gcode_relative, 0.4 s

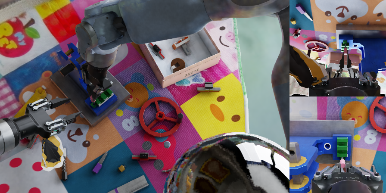R 477 55 101, -7 25 -97, -95 -31 -1, 12. L 440 115 174, 24 -81 -53, 96 29 -2, 46. Camera 33 93 1113, 35 -15 -92, -40 -92 0

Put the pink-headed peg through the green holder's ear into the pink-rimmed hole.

T1 G91 G1 X-1.0 Y1.0 Z-7.7 A-0.1 B-0.1 C0.1 S0.0
T2 G91 G1 X0.0 Y0.0 Z0.0 A0.0 B0.0 C0.0 S47.2
